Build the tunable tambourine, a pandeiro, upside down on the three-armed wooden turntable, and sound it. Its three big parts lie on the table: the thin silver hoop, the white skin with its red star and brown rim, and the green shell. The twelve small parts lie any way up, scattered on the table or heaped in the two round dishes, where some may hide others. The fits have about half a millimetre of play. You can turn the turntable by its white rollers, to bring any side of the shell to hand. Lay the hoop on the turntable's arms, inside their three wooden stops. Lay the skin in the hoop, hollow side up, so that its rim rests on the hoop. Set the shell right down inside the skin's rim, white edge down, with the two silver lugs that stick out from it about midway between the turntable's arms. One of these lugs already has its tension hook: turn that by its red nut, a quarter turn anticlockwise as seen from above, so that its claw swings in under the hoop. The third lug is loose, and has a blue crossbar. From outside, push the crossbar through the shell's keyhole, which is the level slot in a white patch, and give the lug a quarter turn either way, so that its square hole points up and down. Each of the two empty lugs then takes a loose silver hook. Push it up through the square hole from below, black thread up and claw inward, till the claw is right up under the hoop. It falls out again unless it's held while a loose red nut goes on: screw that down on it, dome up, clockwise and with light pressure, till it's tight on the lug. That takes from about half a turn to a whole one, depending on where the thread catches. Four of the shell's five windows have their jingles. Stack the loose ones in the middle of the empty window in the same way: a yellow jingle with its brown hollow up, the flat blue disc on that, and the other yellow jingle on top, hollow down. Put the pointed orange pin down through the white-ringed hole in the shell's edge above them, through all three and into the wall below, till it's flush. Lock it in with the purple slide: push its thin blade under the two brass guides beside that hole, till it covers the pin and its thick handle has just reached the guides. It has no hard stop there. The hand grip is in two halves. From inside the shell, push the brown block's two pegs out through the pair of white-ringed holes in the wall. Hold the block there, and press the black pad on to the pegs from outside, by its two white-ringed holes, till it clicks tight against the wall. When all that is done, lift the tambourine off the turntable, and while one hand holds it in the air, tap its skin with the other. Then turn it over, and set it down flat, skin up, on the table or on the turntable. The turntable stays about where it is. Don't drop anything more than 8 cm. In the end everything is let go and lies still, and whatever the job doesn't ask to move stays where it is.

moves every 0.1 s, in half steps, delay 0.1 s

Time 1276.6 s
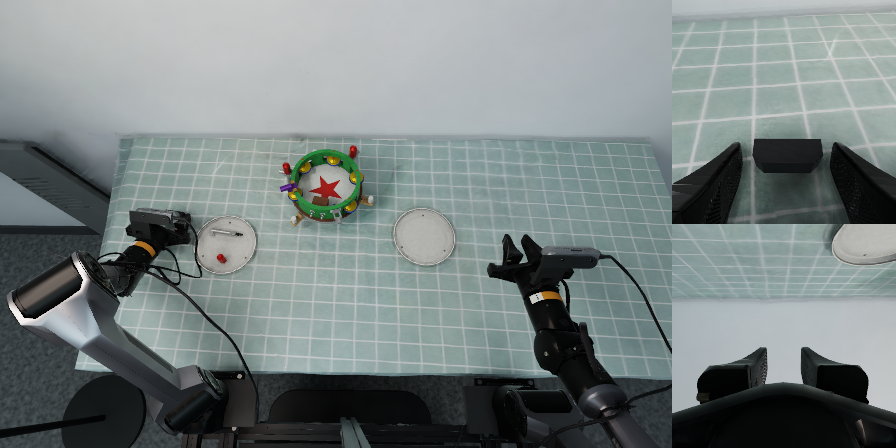C568 R584673315501539592400499501029 L396712345512553584599501485063

L500500504
L502498503
hold
hold
hold
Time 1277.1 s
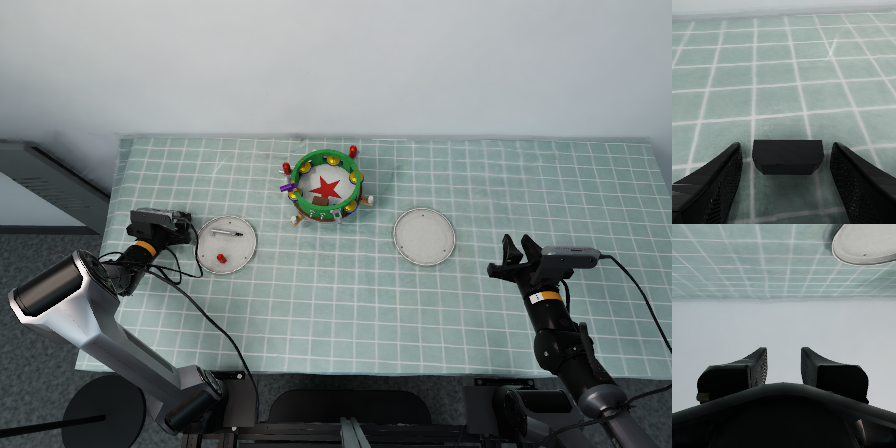C568 R584673315501539592400499501029 L396712345512553584599501486063

L501500502500500500486
L500500500500500500486
L500500500500500500492
hold
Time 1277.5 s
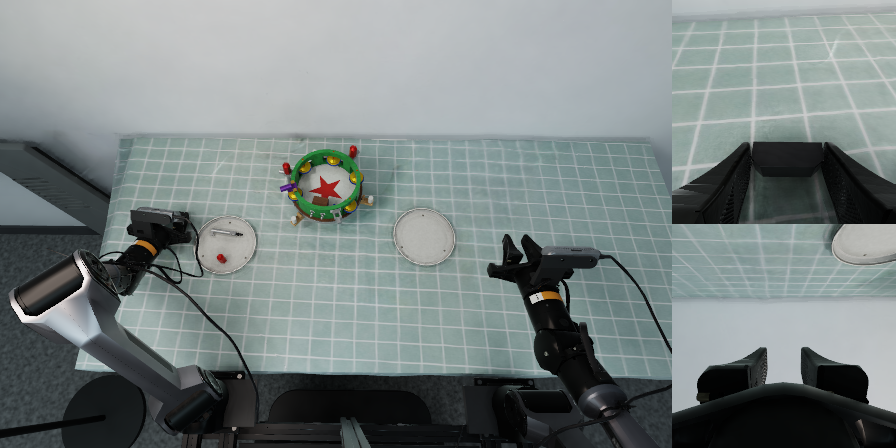C568 R584673315501539592400499501029 L396712345512552584599500486050

hold
hold
L500500500500500500460
L500500500500500500460
L500500500500500500460
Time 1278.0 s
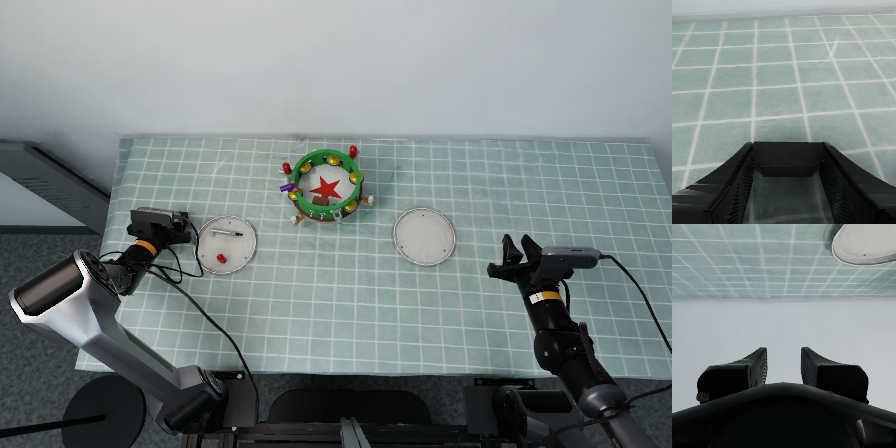C568 R584673315501539592400499501029 L396712345512552584599500486046

L500500500500500500460
L500500500500500500460
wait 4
R471500509491490500500 L500480500
R443502520485478502500 L500460500
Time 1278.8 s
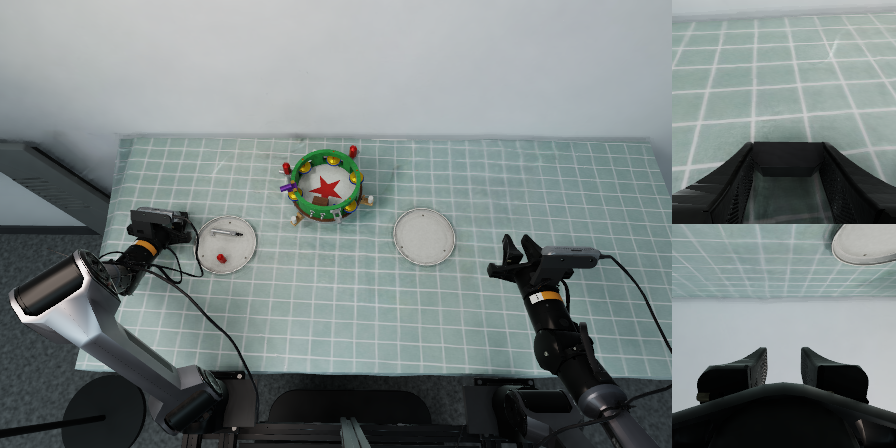C568 R584673315500540592400499500029 L396712345512552584599500486046

R435504522482476501500 L502452499
R428506524479474500470 L525450488
R424506524478474498470 L549454477497504499490
R419506527477472496484 L566456470
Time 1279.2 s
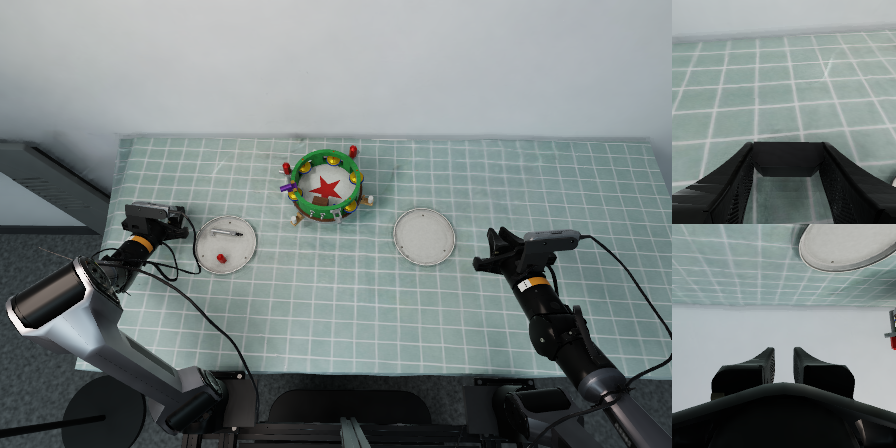C568 R574673319488548587401497488008 L398704345512551585599501486046

R419506527477474496500 L576466467
R419504527479474496500 L581476464496502497490
R421504526480476497500 L581482464
R442506516485482497500 L554488474
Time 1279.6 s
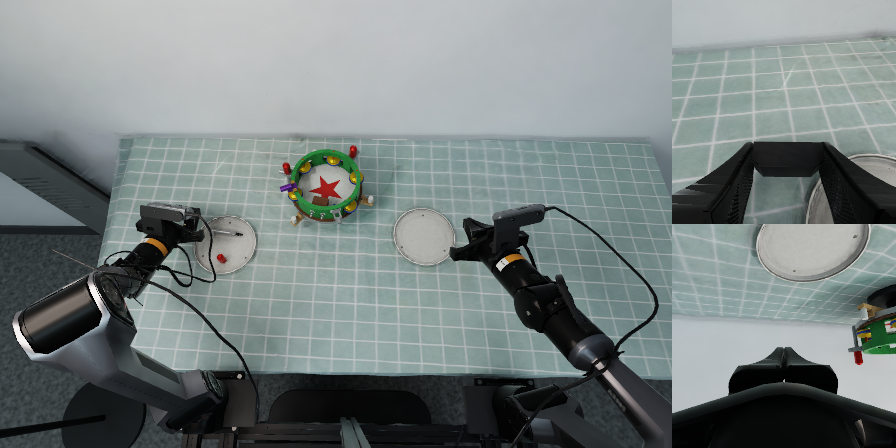C568 R560674324477558578403496474000 L411698341515551585599500483046

R441504517485484497500 L554490474
R433504519485482497500 L561488473498500501490
R421502526482478496500 L574488468
R439502518486484496500 L554492474
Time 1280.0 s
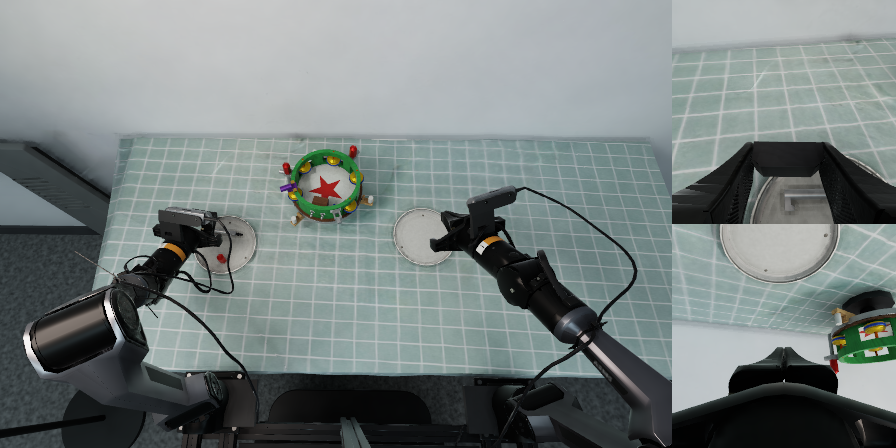C568 R550674328470564571407495465000 L422695338516551584598499482046

R437502519486484496500 L554494474
R431502520485484497500 L562494472
R421502526484480495500 L574492468
R441502517487484498500 L553496475
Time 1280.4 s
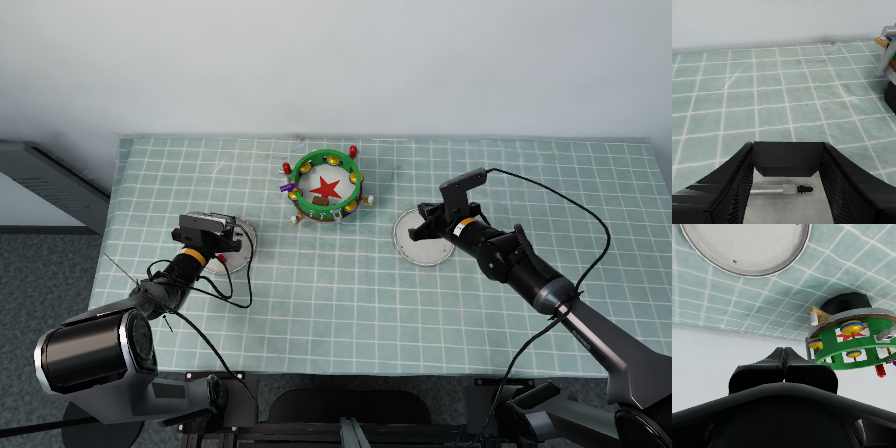C568 R538674333465570563410493457000 L434694334517551584598499481046

R440504515489484497500 L553496475497498502490
R433504519486484496500 L561496473
R420502524486482496500 L574494468
R441500517489486497500 L552498474
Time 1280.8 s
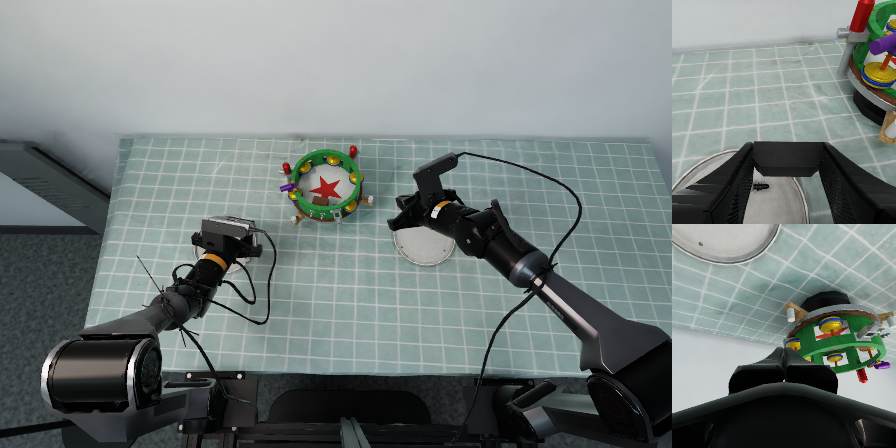C568 R528674337460574555414491450000 L445692331517551584598500480046

R440502515489486497500 L553498475498498501490
R435502518487484498500 L562498475
R420502521486482496500 L576496472
R441502512489486497500 L551498476497500499490
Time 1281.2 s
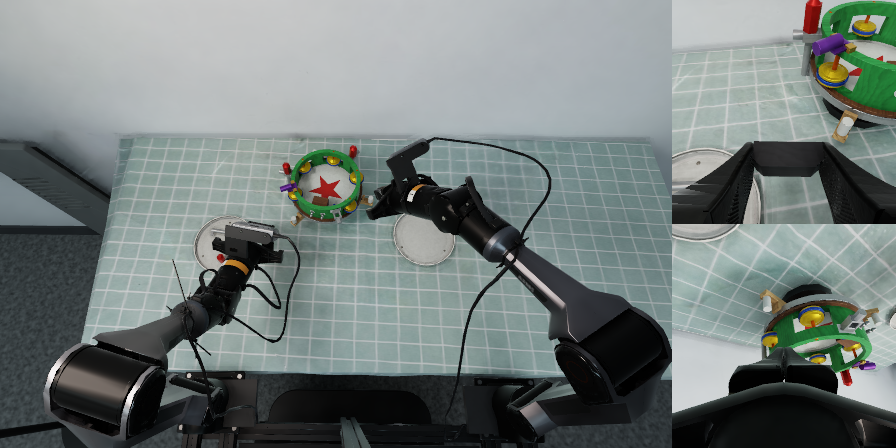C568 R517675341457577547418489444000 L456691328517551584598500480046

R439504513489486497500 L551496481
R435504518489484497500 L565492485
R421504523487482498500 L583490484
R441504512490484499500 L559492490
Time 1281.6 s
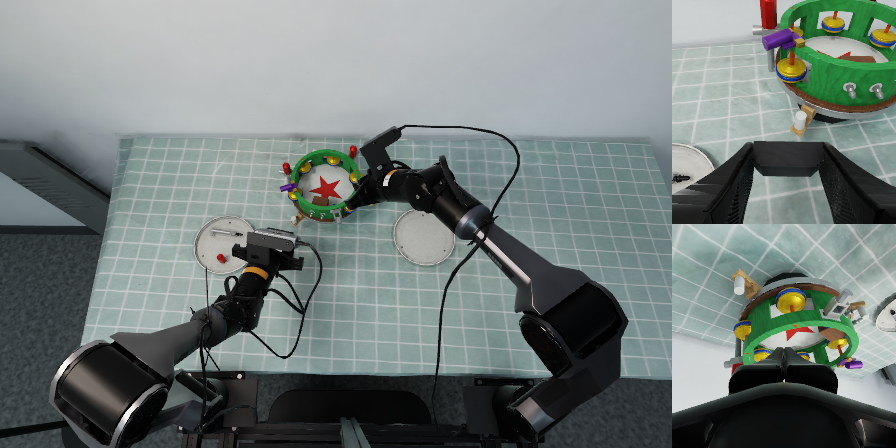C568 R506675345455580540422487438000 L467691324518552583598500479046

R441508510487482498500 L556494501500500500490
R434512514486480496500 L563496511
R426512518486478496500 L577494515500504500490
R445512508489482497500 L557496512
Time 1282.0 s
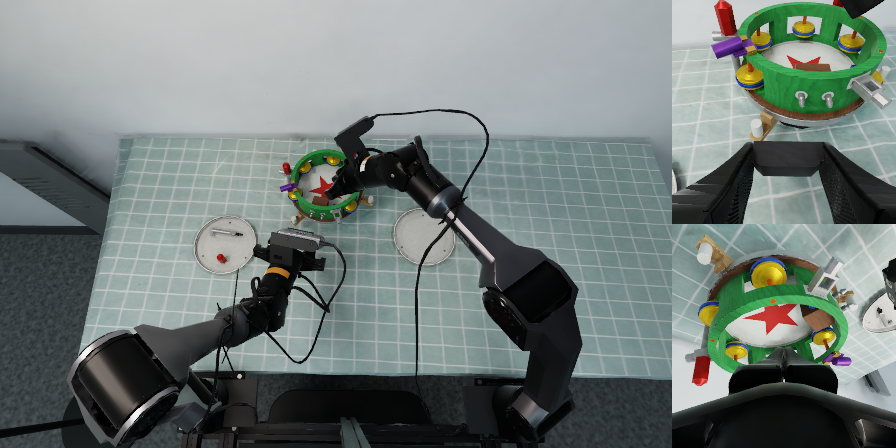C568 R495677350452582531428484432000 L478690324519552583598499478046

R460522502486480496500 L529498516
R470528500484480495500 L511500519
R478528501485482494500 L505500518
R488530495489488497500 L502500512
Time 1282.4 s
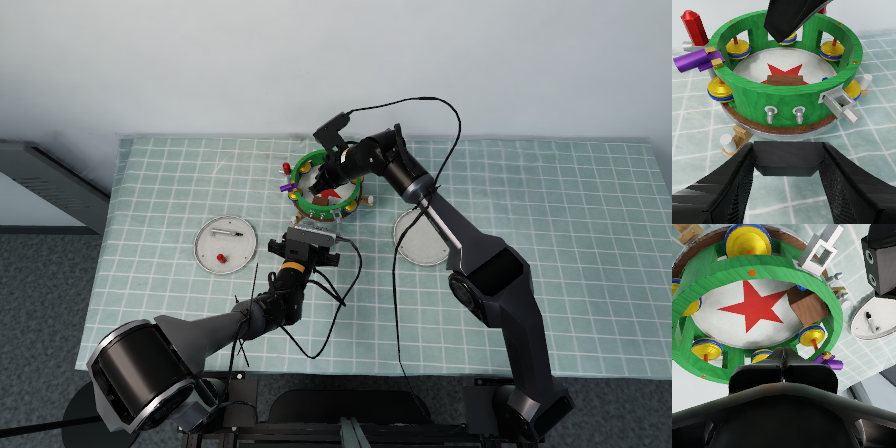C568 R487681352451585520435480427000 L483689327519552584598499478046

R497526495495494498500 L503502505
R500520496 L504502503
R501514497 L504502503
R502512499 L503502501
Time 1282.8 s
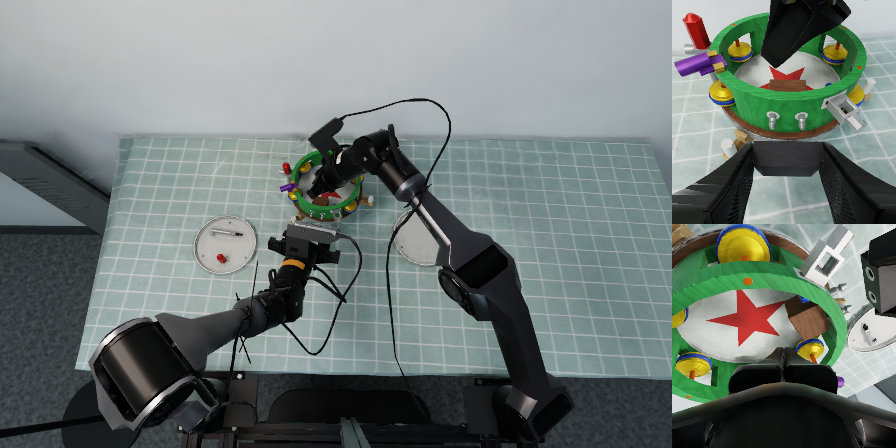C568 R486686351452586515437478425000 L483689328519552584598499479046

R502510499
R502512499
R502514499
R502510499
